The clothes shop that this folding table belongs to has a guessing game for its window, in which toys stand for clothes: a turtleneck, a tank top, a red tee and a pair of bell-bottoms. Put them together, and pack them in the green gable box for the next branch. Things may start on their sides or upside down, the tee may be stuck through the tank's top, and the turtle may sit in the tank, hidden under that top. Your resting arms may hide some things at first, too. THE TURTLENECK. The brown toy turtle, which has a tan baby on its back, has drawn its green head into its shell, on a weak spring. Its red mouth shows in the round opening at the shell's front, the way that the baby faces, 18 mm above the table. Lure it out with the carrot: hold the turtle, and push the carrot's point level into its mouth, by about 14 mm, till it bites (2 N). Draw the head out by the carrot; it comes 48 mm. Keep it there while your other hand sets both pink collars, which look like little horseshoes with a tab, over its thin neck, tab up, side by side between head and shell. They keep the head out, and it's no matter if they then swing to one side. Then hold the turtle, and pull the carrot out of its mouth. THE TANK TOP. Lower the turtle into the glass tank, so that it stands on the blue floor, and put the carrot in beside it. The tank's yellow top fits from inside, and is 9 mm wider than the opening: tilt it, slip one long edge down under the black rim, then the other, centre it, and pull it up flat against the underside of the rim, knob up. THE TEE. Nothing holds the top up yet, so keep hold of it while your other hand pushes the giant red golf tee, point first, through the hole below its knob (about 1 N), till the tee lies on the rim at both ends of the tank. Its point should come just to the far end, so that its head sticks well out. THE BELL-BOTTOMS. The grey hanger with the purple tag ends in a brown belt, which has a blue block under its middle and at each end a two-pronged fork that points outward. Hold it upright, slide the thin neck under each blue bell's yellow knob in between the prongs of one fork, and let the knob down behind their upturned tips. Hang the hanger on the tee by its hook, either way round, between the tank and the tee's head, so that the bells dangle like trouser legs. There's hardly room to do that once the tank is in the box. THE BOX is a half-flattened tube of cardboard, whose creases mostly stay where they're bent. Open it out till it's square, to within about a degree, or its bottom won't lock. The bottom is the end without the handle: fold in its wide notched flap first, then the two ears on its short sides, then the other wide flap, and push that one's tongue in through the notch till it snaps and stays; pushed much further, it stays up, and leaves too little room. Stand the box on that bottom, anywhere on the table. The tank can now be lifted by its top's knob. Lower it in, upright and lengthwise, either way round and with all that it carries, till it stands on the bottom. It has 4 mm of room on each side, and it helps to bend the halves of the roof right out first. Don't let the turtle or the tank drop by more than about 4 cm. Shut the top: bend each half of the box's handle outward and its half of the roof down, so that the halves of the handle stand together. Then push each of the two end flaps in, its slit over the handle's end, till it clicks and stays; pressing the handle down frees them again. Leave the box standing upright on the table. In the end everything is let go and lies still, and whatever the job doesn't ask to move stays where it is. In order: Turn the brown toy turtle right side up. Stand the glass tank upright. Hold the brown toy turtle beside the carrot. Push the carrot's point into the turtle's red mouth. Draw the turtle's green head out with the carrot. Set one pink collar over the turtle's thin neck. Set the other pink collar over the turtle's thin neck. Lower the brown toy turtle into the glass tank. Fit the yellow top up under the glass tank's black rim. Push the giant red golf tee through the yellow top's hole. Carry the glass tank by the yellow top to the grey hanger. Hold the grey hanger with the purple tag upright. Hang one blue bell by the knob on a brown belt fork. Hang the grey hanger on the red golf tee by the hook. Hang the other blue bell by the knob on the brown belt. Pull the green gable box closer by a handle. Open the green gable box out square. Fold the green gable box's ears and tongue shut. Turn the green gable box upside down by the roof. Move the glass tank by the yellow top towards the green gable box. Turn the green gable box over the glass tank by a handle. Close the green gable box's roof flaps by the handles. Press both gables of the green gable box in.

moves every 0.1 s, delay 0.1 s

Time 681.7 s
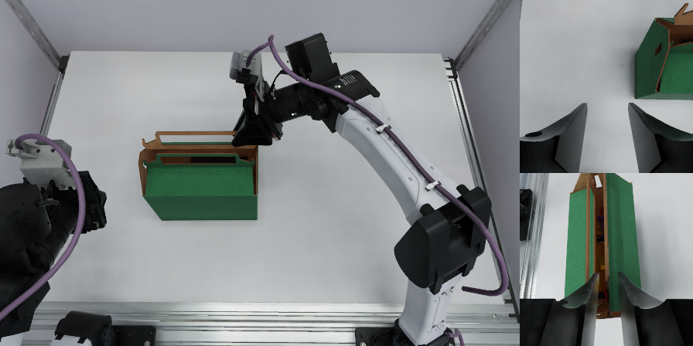C565 R486653340409541492501521598021 L422655312497552585600500503039

R501501493496499500500
R501501493496499500500
R501501493496498500500
R501501493496498500500
R501501493496498500500
R501500494497499501500
R501500494497499501500
R500500495
R501500495
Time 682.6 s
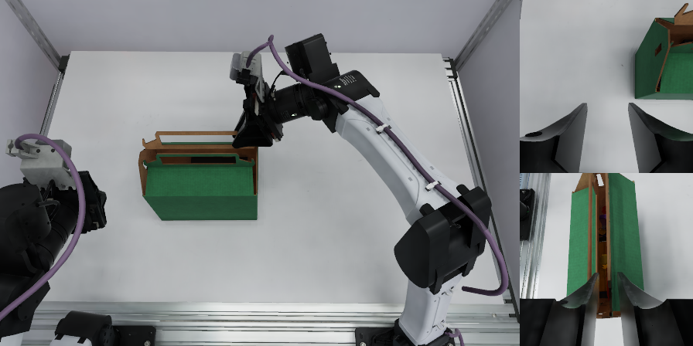C565 R486653340409541491501523597021 L422655312497552585600500503039

R501500496
R501500496
R501500496
R501500496
R501500496
R501500496
R501499497
R501498498
R500497499
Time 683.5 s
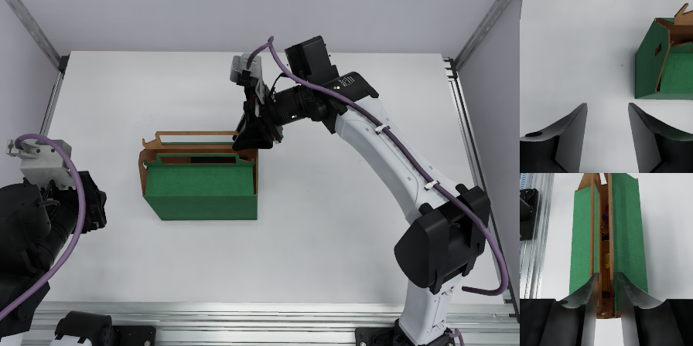C565 R486654339409541490500525597021 L422655312497552585600500503039

R500497499
R501490499
R501483499
R499482498505499498540
R497480498510499496540
R494483498516498493540
R494489498520499490514
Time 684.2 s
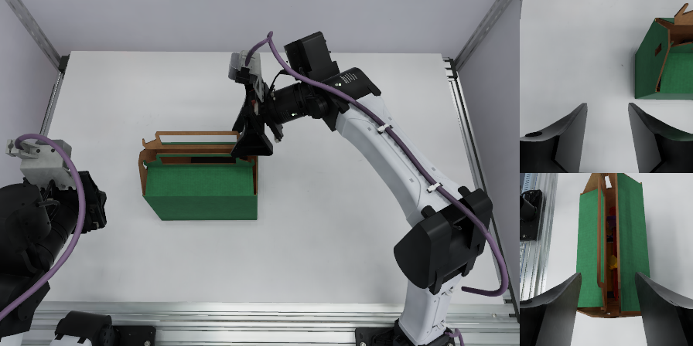C565 R485651337410543489499523597063 L422655312497552585600500503039

R496492500521500489510
R499492503522501489500
R501494506519501490500
R501495508516502491500
R503491508513502494500
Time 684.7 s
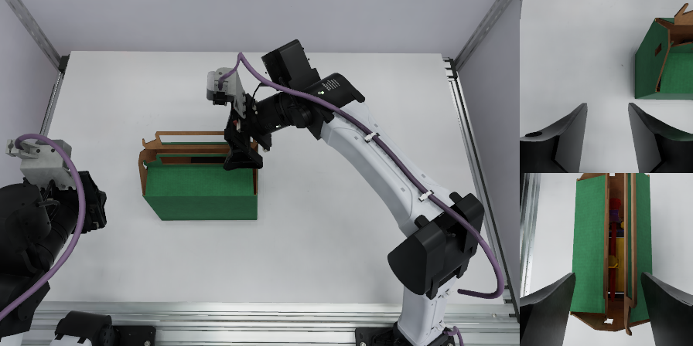C565 R482655334417554492497510599073 L422655312497552585600500503039

R502493508511502495500
R501495508510502495500
R500497508509501495500
R500496507508501496500
R500498508508501496500
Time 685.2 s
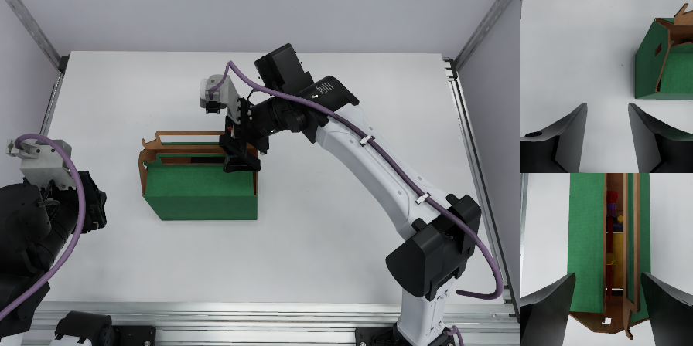C565 R481657334419559494497506600073 L422655312497552585600500503039

R500500509507502496500
R499502509507501496500
R499504508506501496500
R499503509506501496500
R500502509506501496500
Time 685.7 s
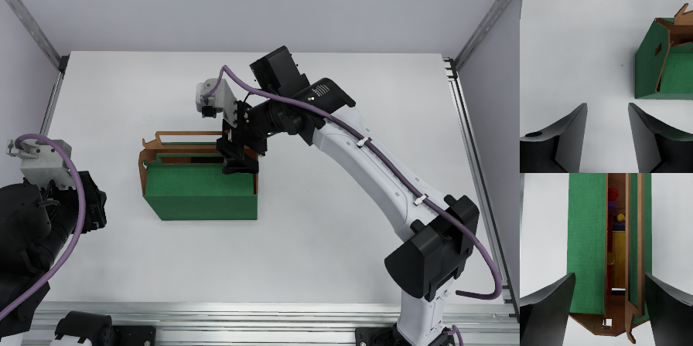C565 R481658334421560495498505600073 L422655312497552585600500503039

R501501509505501497500
R501499509505501498500
R501497509505501498500
R501497509505501498500
R501497509505501498500
R501497509506501498500
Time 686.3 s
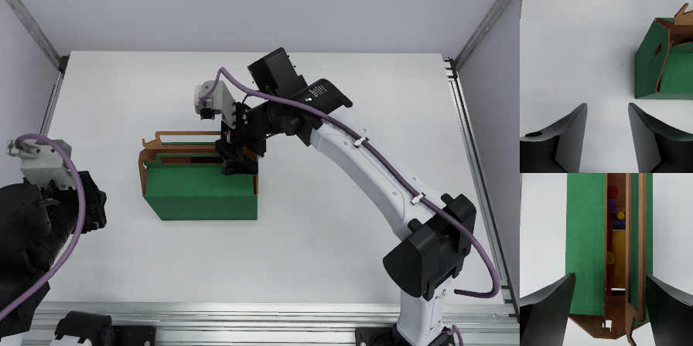C565 R481659334421561495498505600073 L422655312497552585600500503039

R501496509506501498500
R501496508505501499500
R500495507505501499500
R500495507504501499500
R500495507504501499500
R500495506504501499500
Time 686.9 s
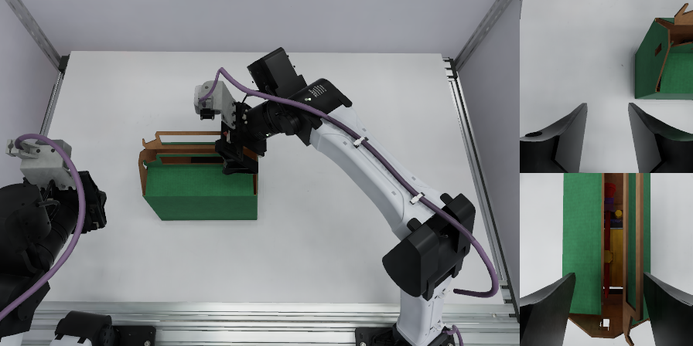C565 R481659335422562496498504600073 L422655312497552585600500503039

R500496506504501499500
R500496506504501499500
R500496505504501499500
R500496505504501500500
R500496505504501500500
R500496505504500500500
R500496505504501500500
R500496505504501500500
R500496505504501500500
R500496505504501500500
R500496505504501500500
R500496505504500500500
R499495504503500500500
R499495503
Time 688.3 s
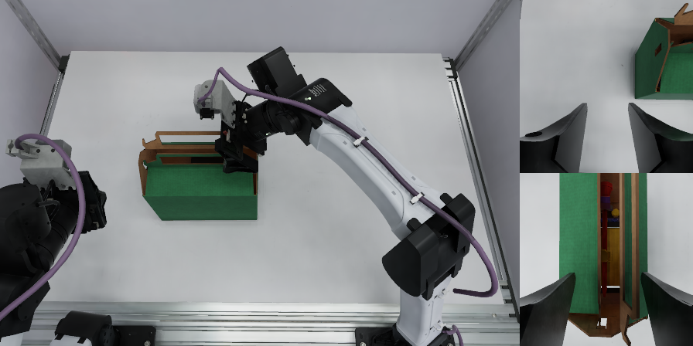C565 R481659335422563498499502600073 L422655312497552585600500503039

R499495503
R499495502
R499495502
R499495502
R499495502
R499495502
R499495502
R499496502
R499498501
hold
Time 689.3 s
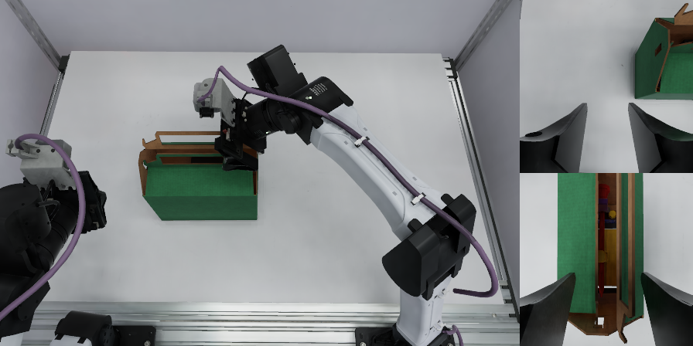C565 R481658336422562499499500600073 L422655312497552585600500503039

hold
hold
R499504499500500499475
R498507498500500499475
R497510497500500498482
